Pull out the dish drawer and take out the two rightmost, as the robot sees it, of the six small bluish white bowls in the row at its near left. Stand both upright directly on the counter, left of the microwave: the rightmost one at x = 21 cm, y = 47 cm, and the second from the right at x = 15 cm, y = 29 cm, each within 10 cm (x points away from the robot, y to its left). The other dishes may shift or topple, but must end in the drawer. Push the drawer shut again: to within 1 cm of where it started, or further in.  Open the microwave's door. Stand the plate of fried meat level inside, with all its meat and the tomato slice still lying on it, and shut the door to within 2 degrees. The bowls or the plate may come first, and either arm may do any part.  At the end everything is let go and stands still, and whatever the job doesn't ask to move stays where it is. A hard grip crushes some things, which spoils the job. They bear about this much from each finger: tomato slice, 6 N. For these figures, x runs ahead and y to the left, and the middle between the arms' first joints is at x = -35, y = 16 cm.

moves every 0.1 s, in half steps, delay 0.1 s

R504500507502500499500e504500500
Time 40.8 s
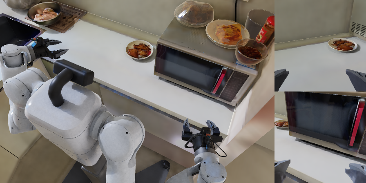C554 R560691352506529596600497494079e487698264 L394691466573528563565501424079e364711358

R512498525507498496500e517500502
R525498552515496494500e537502504
R533496578521494492500e552502507
R537498596524494493500e566498510
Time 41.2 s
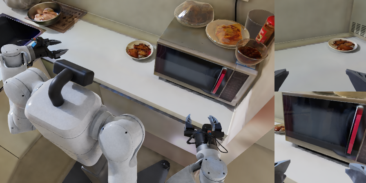C554 R564690359506521598600493495079e492698265 L394691466573528563565501424079e364711358

R540500609527498494500e574494513
R540504613527500498500e581490516
R538514610524504502500e583486519
R542524601523508503500e582480522
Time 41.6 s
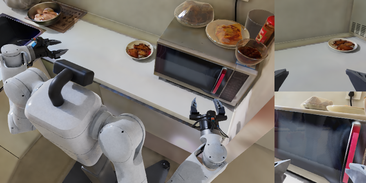C554 R573689380508500600599490492079e507697267 L394691466573528563565501424079e364711358

R542536584517512506500e579474521
R545546566512516509500e573470523
R546552547509518508500e565470520
R548552528504520507500e555470519
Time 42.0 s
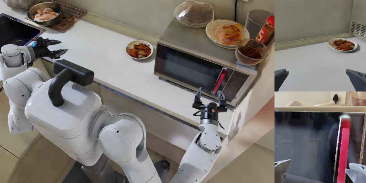C554 R584695396520487597598497479079e522692271 L394691466573528563565501424079e364711358

R544548512500518504500e544472516
R534536503499514503500e532478512
R523524500498508501500e520486507
R507508500e509494504
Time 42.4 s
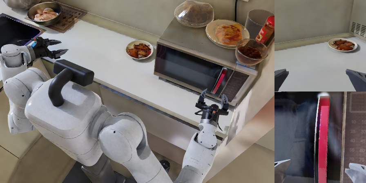C554 R592704398532486594595500467079e530687274 L394691466573528563565501424079e364711358

R503502501
hold
hold
hold
R504498511500500500463
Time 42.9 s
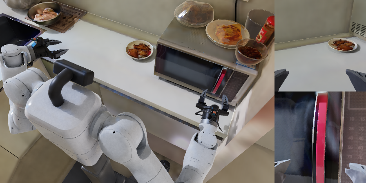C554 R593704398533486593594500467079e531687275 L394691466573528563565501424079e364711358

R509496523500500500463
R512494528500500500477
R512494528500500500495
R510494529
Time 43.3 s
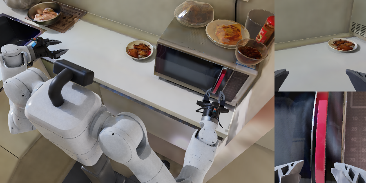C554 R594704402533486593594501467043e532688278 L394691466573528563565501424079e364711358

R510494529
R509494527
R506496515500500500460
R502500503500500500460
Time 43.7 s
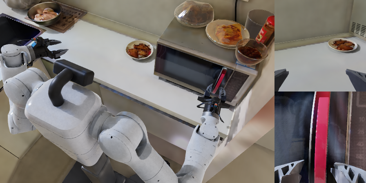C554 R596703407533486594594500467035e534689282 L394691466573528563565501424079e364711358

R500502500500500500473
R502502499500502500479
R502502499500502500479
R502502499500500500479
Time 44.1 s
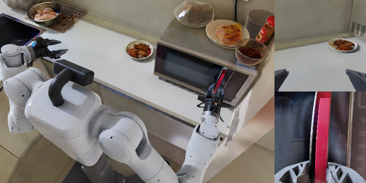C554 R596702408532486594594500467022e534689282 L394691466573528563565501424079e364711358

R498502492500502500490
R491502484
R485502478500504500490
R483502475500506500490
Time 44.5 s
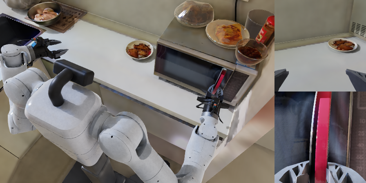C554 R595702406534486593594500466022e533689280 L394691466573528563565501424079e364711358

R481502474
R481502474500504500490
R482502476
R481502474501504502490
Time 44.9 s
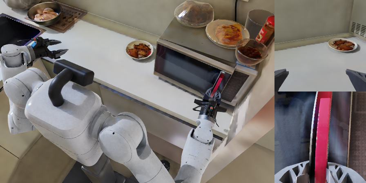C554 R591702401537486592593500463022e531687275 L394691466573528563565501424079e364711358

R481502474500506500490
R486504480
R485502481498504501490
R481502479
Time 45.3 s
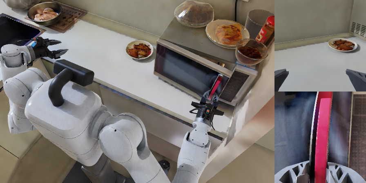C554 R588702397539486591592500460022e528686271 L394691466573528563565501424079e364711358

R480502477501504502490
R478502478500504500490
R478502478500506500490
R477502476
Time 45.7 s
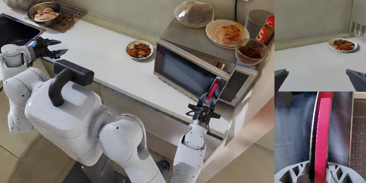C554 R584702393542486590590500457022e524686267 L394691466573528563565501424079e364711358

R477502476501504502490
R483504482
R484502484500504500490
R480502481
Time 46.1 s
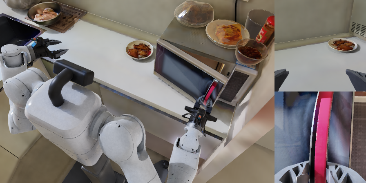C554 R580702390544486588589500455022e520685264 L394691466573528563565501424079e364711358

R476502479500504500490
R475504480501506502490
R475504480
R475502480498504501490
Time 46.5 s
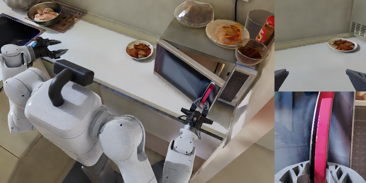C554 R575702386547485587588500452022e516685261 L394691466573528563565501424079e364711358

R475502480498506501490
R482502485
R480504486
R478502485500504500490
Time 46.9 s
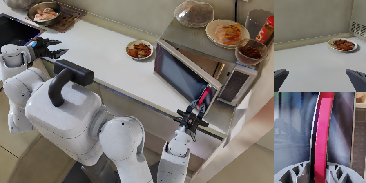C554 R571702383549486586587500450022e511684258 L394691466573528563565501424079e364711358

R474502483500506500490
R474502483
R474504483499504503490
R474504483499506503490
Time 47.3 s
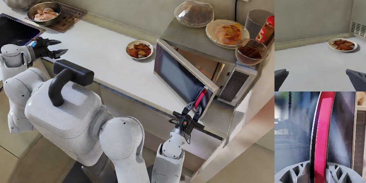C554 R566702380552486584585499448021e507683256 L394691466573528563565501424079e364711358

R472502484
R479502487501504502490
R480504489500504500490
R477502488500506500490
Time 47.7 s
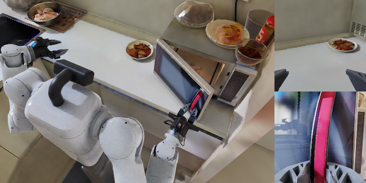C554 R561702378554486583584500445021e502682254 L394691466573528563565501424079e364711358

R471502486
R471504486499504503490
R471504486499504503490
R472502488501504502490
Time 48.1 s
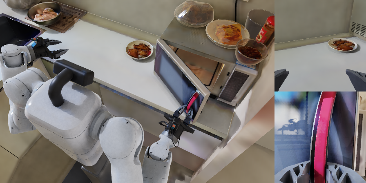C554 R556702375557486581582499442021e497682252 L394691466573528563565501424079e364711358

R472502488501506502490
R478504490
R478504490
R473502490498504501490
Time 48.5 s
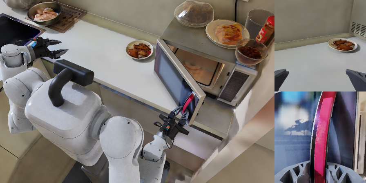C554 R551702373559485579580500440021e492681251 L394691466573528563565501424079e364711358

R472504491498506501490
R472502491501506502490
R470502492
R470504492499504503490
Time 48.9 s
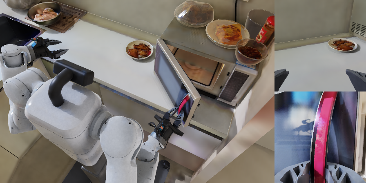C554 R546702372562485577578499438021e487681251 L394691466573528563565501424079e364711358

R470504492499506503490
R477502492
R476502495
R474502494500504500490
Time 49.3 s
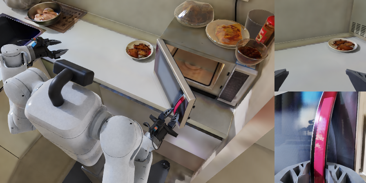C554 R541702371564486576576500435020e481680251 L394691466573528563565501424079e364711358

R469504495
R469504495499504503490
R469504495499506503490
R470502496
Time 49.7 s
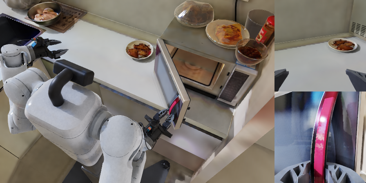C554 R535702370566485574574499433020e476680251 L394691466573528563565501424079e364711358

R475502496499504503490
R476504495
R486502496501502502520
R495502499501502502521
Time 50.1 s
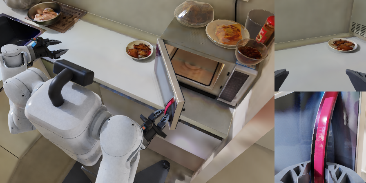C554 R530702369568486572573500431021e471679251 L394691466573528563565501424079e364711358

R499502498500500500516
hold
hold
hold
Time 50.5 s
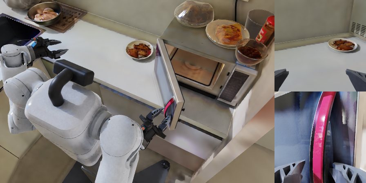C554 R530703369568486572572500431039e470679251 L394691466573528563565501424079e364711358

hold
R493500495
R490502490
R489504488
R489504488
R491504489
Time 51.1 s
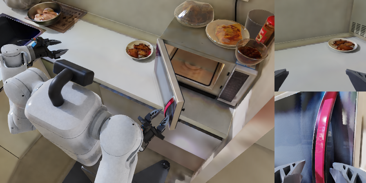C554 R528703367568485572573500432039e470677251 L394691466573528563565501424079e364711358

R493504488
R492504491
R492504491
R495504491
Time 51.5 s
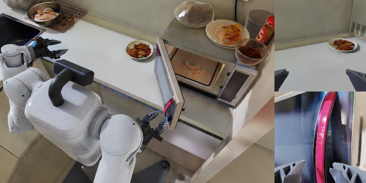C554 R526703365568486572573500432039e469674250 L394691466573528563565501424079e364711358

R496504493e509494495
R496502493e511496496
R493502495
R494502494
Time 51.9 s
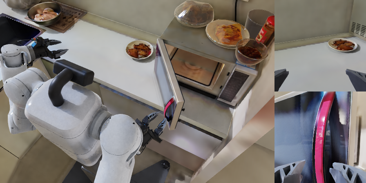C554 R525704364568486572573500431039e470673249 L394691466573528563565501424079e364711358

R494502494
R494502494
R494504494
R496504493
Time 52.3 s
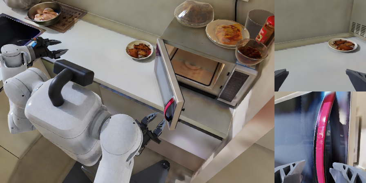C554 R524704363568486572573500432039e470672249 L394691466573528563565501424079e364711358

R496502493e511496496
R496502493e516496495
R494502497
R497502499
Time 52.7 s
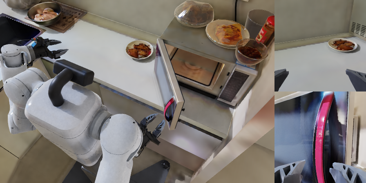C554 R523704362568486572573500431039e471671248 L394691466573528563565501424079e364711358

hold
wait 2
R493498511499498498500e499506503
R474488538499486491500e506520506
R449474576501472481500e514538513
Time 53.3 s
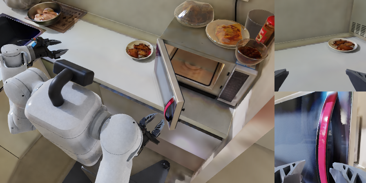C554 R522704364566485574574498433039e472673249 L394691466573528563565501424079e364711358

R422466605499460470500e524558521
R397460622499450462500e532572532
R378462625497446451500e540582542
R366468621494444441500e549586553
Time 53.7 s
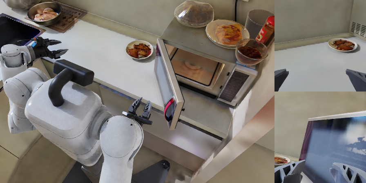C554 R503698386534476591589476460039e477684254 L394691466573528563565501424079e364711358

R364482613492446433500e556586565
R376498601490454427500e562582575
R398516591488462424500e566574582
R428526583487472422500e569564587
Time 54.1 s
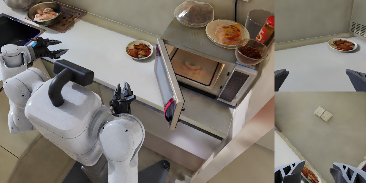C554 R475698408486481597573431497039e488700266 L394691466573528563565501424079e364711358

R463530577488484424500e569550587
R494526570489492428500e565538585
R518518563491500436500e562526580
R535506556496506445500e554516570
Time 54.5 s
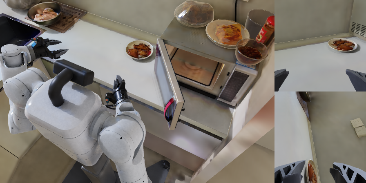C554 R469706423472505596526404513039e501709283 L394691466573528563565501424079e364711358

R539500547496508454500e544510560
R534494536497508467500e533506546
R521490520499504482500e520502527
R508494509501502495500e509500511
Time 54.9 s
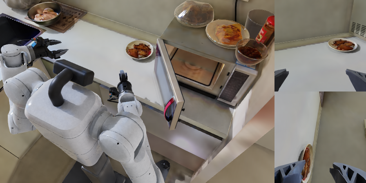C554 R476707431480516597498401516039e509711293 L394691466573528563565501424079e364711358

R502498503
hold
hold
hold
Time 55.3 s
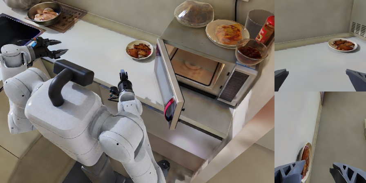C554 R476707432481516597497401515039e510712295 L394691466573528563565501424079e364711358

R507504508498500497500e501502509
R524522530494504494500e498508529
R548540563488510491500e491516556
R565554589482512489500e484520585
R578552607480514489500e483518607
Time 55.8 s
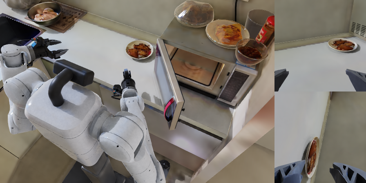C554 R483714440486524596492403523039e509713303 L394691466573528563565501424079e364711358

R583550616478516490500e482510621
R575540618475514493500e479498632
R560530613472512495500e478486635
R541516603473508497500e478472630
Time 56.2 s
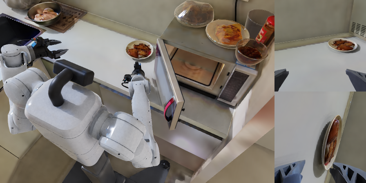C554 R499727462498543590489410543039e505715326 L394691466573528563565501424079e364711358

R520504587477504500500e479464616
R508498569479502500500e481462596
R497494550482500501500e485466573
R492492530489500502500e489478545
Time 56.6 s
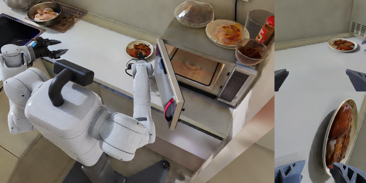C554 R503730477501559581489420559039e502709347 L394691466573528563565501424079e364711358

R495492515e494490517
R498498504
hold
hold
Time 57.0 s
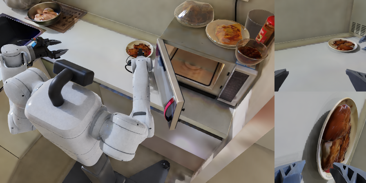C554 R503729480501561579490421561039e501706352 L394691466573528563565501424079e364711358

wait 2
R499506510500498500473
R501514518500496500473
R504518523500496500485
R504510514
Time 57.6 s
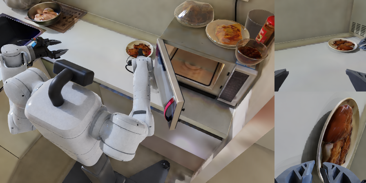C554 R503731482499561579489421561013e501705353 L394691466573528563565501424079e364711358

R502510515
R498512520
R497512518
R498510517
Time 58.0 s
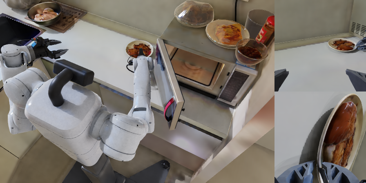C554 R503734485499561579489421561013e501703356 L394691466573528563565501424079e364711358

R498510517
R499506510500500500494
R498502504500500500494
R498500501502500499492
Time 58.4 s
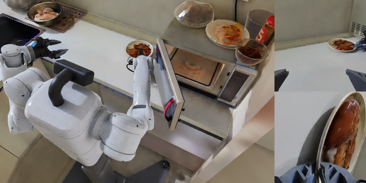C554 R503736488499561579489422561007e500702358 L394691466573528563565501424079e364711358

R498498501502500499495
R497498499500500500495
R497500499500500500495
R498500501
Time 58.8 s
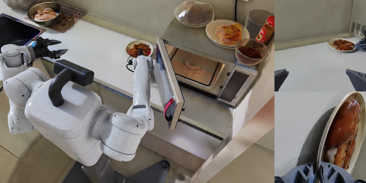C554 R503736488499561579488421561005e500702358 L394691466573528563565501424079e364711358

R498490501511500503495
R498482501519500505495
R503478498514500504496
R505464501510500501495
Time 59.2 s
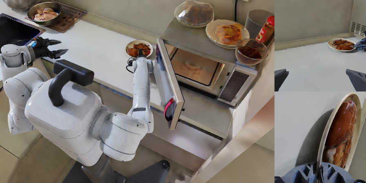C554 R502735488498556583490417555005e500704355 L394691466573528563565501424079e364711358

R503456505509500499495
R502458503507500500495
R504462502508502502495
R505472504505502501495
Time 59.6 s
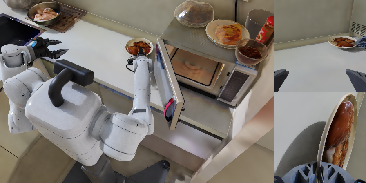C554 R502729488498553585490415552005e500705354 L394691466573528563565501424079e364711358

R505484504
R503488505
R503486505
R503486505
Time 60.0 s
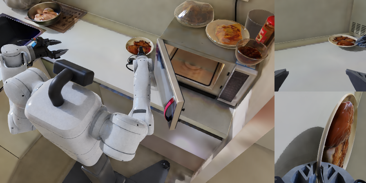C554 R503728487498552585491415552005e500705354 L394691466573528563565501424079e364711358

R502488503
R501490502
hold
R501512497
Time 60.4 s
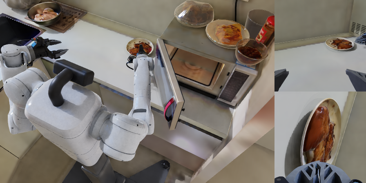C554 R503725488498550587491414549000e500705354 L394691466573528563565501424079e364711358

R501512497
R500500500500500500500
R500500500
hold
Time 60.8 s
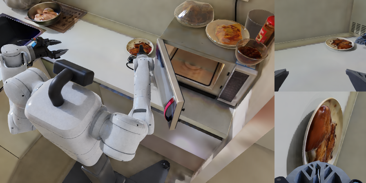C554 R503726488498550586491414550000e500704354 L394691466573528563565501424079e364711358

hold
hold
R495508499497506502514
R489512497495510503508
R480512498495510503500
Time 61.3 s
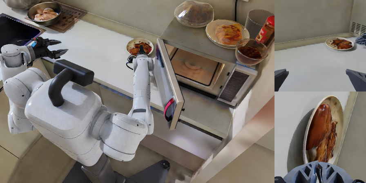C554 R503726488500551586493414551006e500705354 L394691466573528563565501424079e364711358

R483512498495508503500
R483510498496508505500
R486510499495508503500
R486508499497504502500
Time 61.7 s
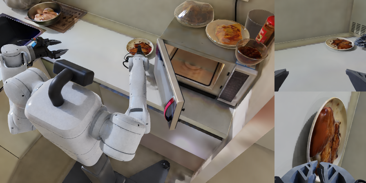C554 R501728488505554584499416554006e496705355 L394691466573528563565501424079e364711358

R488506500497504502500
R491506501497506502500
R488506500
R489504502498504501500
